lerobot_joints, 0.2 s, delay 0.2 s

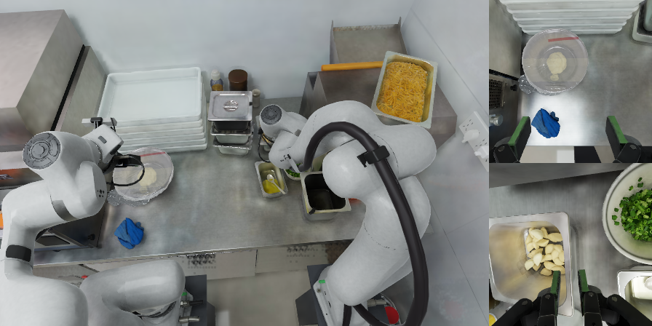R joints 23 15 -6 -129 -41 156 146, 582 -162 129, 36 -19 -91, -93 -1 -37, 26. L joints 6 -62 7 -160 2 126 11, 345 376 395, 47 1 -89, 0 -100 -1, 91. Camera -123 23 1099, 53 -3 -85, -8 -100 -2
{"right_j1.pos": 22.8, "right_j2.pos": 15.0, "right_j3.pos": -6.3, "right_j4.pos": -129.2, "right_j5.pos": -40.9, "right_j6.pos": 156.1, "right_j7.pos": 146.4, "right_grip.pos": 28, "left_j1.pos": 6.0, "left_j2.pos": -62.2, "left_j3.pos": 7.1, "left_j4.pos": -160.3, "left_j5.pos": 2.4, "left_j6.pos": 125.6, "left_j7.pos": 11.4, "left_grip.pos": 100}

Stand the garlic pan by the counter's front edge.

{"right_j1.pos": 23.2, "right_j2.pos": 15.7, "right_j3.pos": -6.4, "right_j4.pos": -128.8, "right_j5.pos": -41.5, "right_j6.pos": 157.4, "right_j7.pos": 146.6, "right_grip.pos": 28, "left_j1.pos": 6.0, "left_j2.pos": -62.2, "left_j3.pos": 7.1, "left_j4.pos": -160.3, "left_j5.pos": 2.4, "left_j6.pos": 125.6, "left_j7.pos": 11.4, "left_grip.pos": 100}
